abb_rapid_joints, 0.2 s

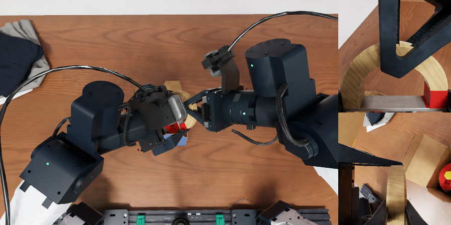R joints 32 74 88 -59 -28 25, 236 -11 352, 29 73 -63, 43 -68 -59, 16. L joints -34 59 63 -34 26 26, 232 17 325, 43 -78 -45, -90 -39 -18, 82. Camera 61 32 795, 34 0 -94, 0 -100 0
T_ROB_R: MoveAbsJ [32.2,73.7,88.3,-59.4,-27.9,24.6], vmax, fine, tool0;
T_ROB_R: g_MoveTo 15.9;
T_ROB_L: MoveAbsJ [-33.6,59.1,62.6,-33.9,25.9,26.1], vmax, fine, tool0;
T_ROB_L: g_MoveTo 81.9;

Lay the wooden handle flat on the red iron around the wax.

T_ROB_R: MoveAbsJ [32.4,74.0,88.9,-60.0,-27.4,24.5], vmax, fine, tool0;
T_ROB_R: g_MoveTo 39.3;
T_ROB_L: MoveAbsJ [-33.6,59.1,62.6,-33.9,25.7,26.1], vmax, fine, tool0;
T_ROB_L: g_MoveTo 75.1;
